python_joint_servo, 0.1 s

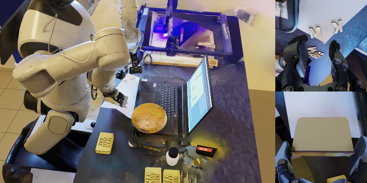R joints 34 -95 -51 -129 41 29 0, 198 26 73, 12 35 -93, 94 -33 0, 112. L joints 144 41 -112 -130 16 3 -45, 237 275 65, 0 6 -100, -96 -29 -1, 36. Camera 436 -860 1037, -10 70 -70, 99 13 -1
right.servo_j([0.601, -1.667, -0.884, -2.253, 0.720, 0.503, 0.000])
right.gripper.move(0.112)
left.servo_j([2.515, 0.711, -1.961, -2.268, 0.275, 0.050, -0.791])
left.gripper.move(0.036)

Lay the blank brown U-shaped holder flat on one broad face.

right.servo_j([0.565, -1.582, -1.116, -2.328, 0.435, 0.445, -0.291])
right.gripper.move(0.091)
left.servo_j([2.531, 0.721, -1.935, -2.287, 0.473, -0.073, -0.760])
